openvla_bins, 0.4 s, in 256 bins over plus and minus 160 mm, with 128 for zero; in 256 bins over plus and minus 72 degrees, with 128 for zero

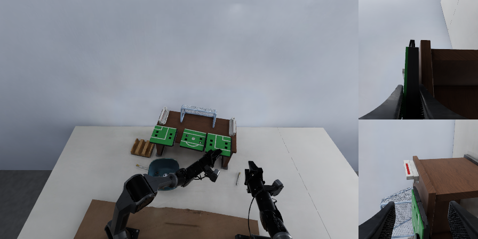R 327 224 793, 3 -61 79, -2 79 61, 53. L 202 169 866, 81 -45 38, -1 64 77, 14. Camera 987, 1 -66 -75

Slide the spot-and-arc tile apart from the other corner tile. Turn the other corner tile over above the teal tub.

128 128 128 128 128 128 138 128 128 128 128 128 128 0
